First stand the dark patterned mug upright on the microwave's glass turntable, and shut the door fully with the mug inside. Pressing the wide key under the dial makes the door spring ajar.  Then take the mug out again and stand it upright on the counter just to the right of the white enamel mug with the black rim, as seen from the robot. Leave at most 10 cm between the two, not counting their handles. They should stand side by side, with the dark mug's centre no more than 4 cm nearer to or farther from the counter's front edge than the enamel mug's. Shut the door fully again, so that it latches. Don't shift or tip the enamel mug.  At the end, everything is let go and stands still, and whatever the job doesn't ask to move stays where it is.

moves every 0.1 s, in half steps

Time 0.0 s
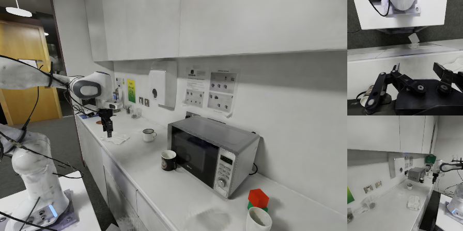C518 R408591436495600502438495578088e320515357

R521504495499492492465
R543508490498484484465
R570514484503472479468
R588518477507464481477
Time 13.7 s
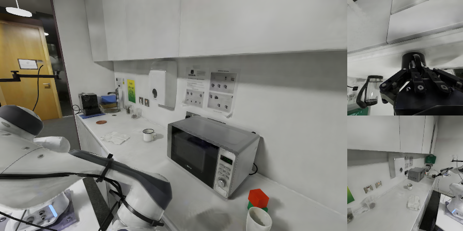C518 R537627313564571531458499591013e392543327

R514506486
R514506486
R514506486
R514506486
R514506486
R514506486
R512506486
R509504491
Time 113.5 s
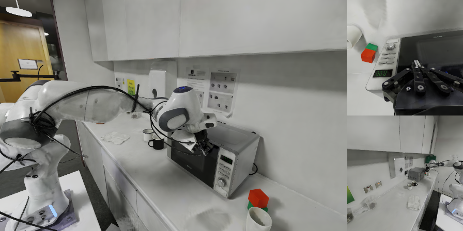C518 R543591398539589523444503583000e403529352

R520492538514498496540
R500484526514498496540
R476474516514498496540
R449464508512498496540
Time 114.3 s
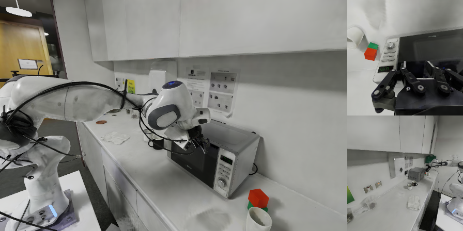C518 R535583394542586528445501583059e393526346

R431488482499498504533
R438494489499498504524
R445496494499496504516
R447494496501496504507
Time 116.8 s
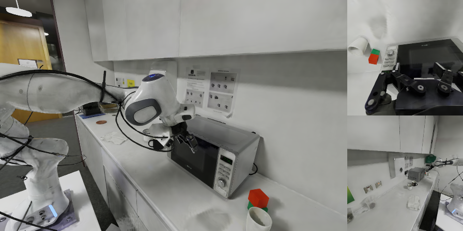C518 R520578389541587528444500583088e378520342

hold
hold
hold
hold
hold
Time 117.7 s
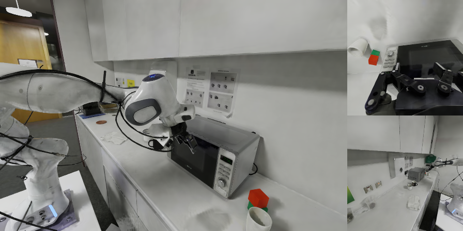C518 R520579389540587527444500583088e378519343

hold
hold
hold
hold
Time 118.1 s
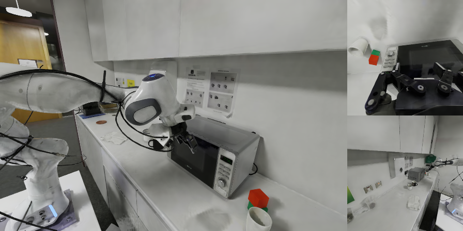C518 R520579389540587527444500583088e378519343

done
